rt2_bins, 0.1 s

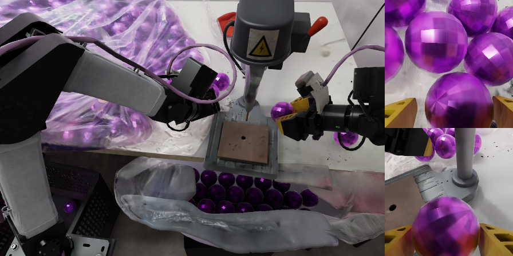R 341 -143 75, 43 77 -47, 85 -52 -8, 53. L 392 74 30, 69 -9 -72, 22 -92 33, 66. Camera -77 1 550, 60 12 -79, 12 -99 -5

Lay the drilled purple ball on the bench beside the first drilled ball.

0 134 120 130 123 132 122 123 128 128 128 128 128 128 78
